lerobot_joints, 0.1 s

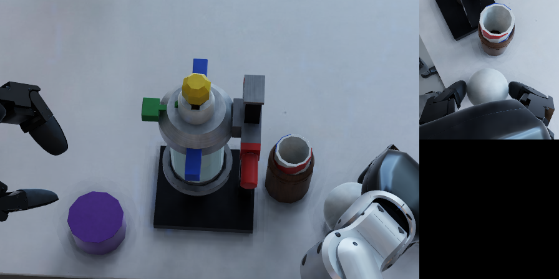R joints -31 -5 12 24 -54 61 8, 352 -145 42, 18 34 -92, 88 -48 -1, 58, tips -17 40 128, -19 109 126, -50 35 57. L joints -28 22 9 -20 47 37 -67, 309 138 215, -6 -72 -70, 100 -7 -2, 36, tips 7 57 126, 9 101 133, 44 38 56. Camera 4 -1 863, 46 1 -89, 2 -100 0
{"right_j1.pos": -30.9, "right_j2.pos": -5.3, "right_j3.pos": 11.8, "right_j4.pos": 24.2, "right_j5.pos": -53.7, "right_j6.pos": 60.5, "right_j7.pos": 7.6, "right_grip.pos": 61, "right_thumb_x.pos": -16.8, "right_thumb_y.pos": 40.3, "right_thumb_z.pos": 128.5, "right_index_x.pos": -18.7, "right_index_y.pos": 109.0, "right_index_z.pos": 125.9, "right_middle_x.pos": -50.3, "right_middle_y.pos": 35.5, "right_middle_z.pos": 56.8, "left_j1.pos": -28.1, "left_j2.pos": 21.9, "left_j3.pos": 8.5, "left_j4.pos": -20.0, "left_j5.pos": 47.2, "left_j6.pos": 36.7, "left_j7.pos": -67.0, "left_grip.pos": 38, "left_thumb_x.pos": 7.2, "left_thumb_y.pos": 57.2, "left_thumb_z.pos": 126.2, "left_index_x.pos": 8.7, "left_index_y.pos": 100.5, "left_index_z.pos": 132.8, "left_middle_x.pos": 43.9, "left_middle_y.pos": 37.8, "left_middle_z.pos": 56.1}

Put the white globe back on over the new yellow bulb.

{"right_j1.pos": -31.6, "right_j2.pos": -8.5, "right_j3.pos": 16.7, "right_j4.pos": 16.8, "right_j5.pos": -57.6, "right_j6.pos": 67.4, "right_j7.pos": 17.6, "right_grip.pos": 16, "right_thumb_x.pos": -16.8, "right_thumb_y.pos": 40.3, "right_thumb_z.pos": 128.5, "right_index_x.pos": -18.7, "right_index_y.pos": 109.0, "right_index_z.pos": 125.9, "right_middle_x.pos": -50.3, "right_middle_y.pos": 35.5, "right_middle_z.pos": 56.7, "left_j1.pos": -28.1, "left_j2.pos": 21.9, "left_j3.pos": 8.5, "left_j4.pos": -20.0, "left_j5.pos": 47.2, "left_j6.pos": 36.7, "left_j7.pos": -67.0, "left_grip.pos": 44, "left_thumb_x.pos": 7.0, "left_thumb_y.pos": 58.0, "left_thumb_z.pos": 126.1, "left_index_x.pos": 8.5, "left_index_y.pos": 99.8, "left_index_z.pos": 132.6, "left_middle_x.pos": 43.9, "left_middle_y.pos": 37.8, "left_middle_z.pos": 56.1}
